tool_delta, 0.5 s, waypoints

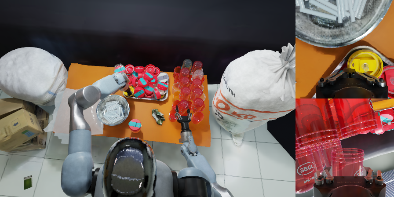R 237 1211 489, -7 0 100, -97 -25 -7, 72. L -117 1332 631, 22 97 13, -51 0 86, 1. Camera 1387, 0 91 41, 100 0 0

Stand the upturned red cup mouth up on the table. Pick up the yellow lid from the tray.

R491512440495516581460 L506478404505498495499
